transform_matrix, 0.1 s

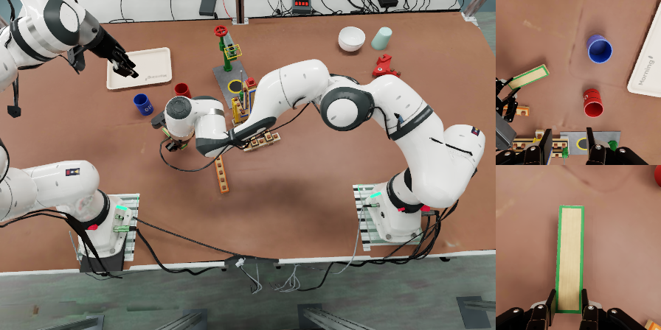R 265 254 48, 19 20 -96, 67 -74 -2, 31. L 423 369 300, 10 -32 -94, 95 31 -1, 43. Camera -257 11 1030, 39 -1 -92, -5 -100 -1
right matrix: 0.716 0.671 0.193 0.265 0.640 -0.741 0.203 0.254 0.279 -0.022 -0.960 0.048; gripper: 0.031
left matrix: -0.297 0.950 0.095 0.423 0.896 0.312 -0.317 0.369 -0.331 -0.009 -0.944 0.300; gripper: 0.043

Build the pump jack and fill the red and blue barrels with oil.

right matrix: 0.705 0.683 0.188 0.282 0.663 -0.730 0.166 0.224 0.251 0.008 -0.968 0.119; gripper: 0.001
